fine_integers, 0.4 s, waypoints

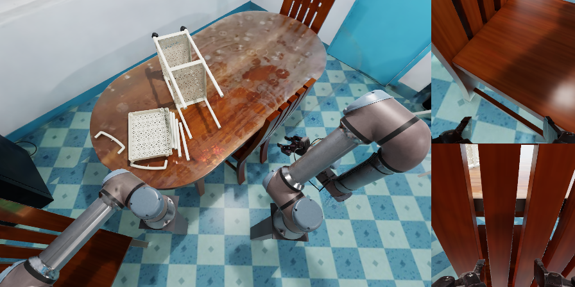R 455 -326 -40, 59 63 -50, 73 -68 -1, 64. L -535 852 -279, 45 12 -88, 26 -96 1, 88. Camera -146 44 1021, 46 2 -89, 7 -100 2
45498,-32560,-4032,-22226,-9621,-12717,6401,-53483,85213,-27913,-29664,-3999,-7413,8757

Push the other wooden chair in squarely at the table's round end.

45506,-32550,-4029,-22230,-9623,-12720,6321,-53414,85478,-30403,-29664,-3999,-7413,4671
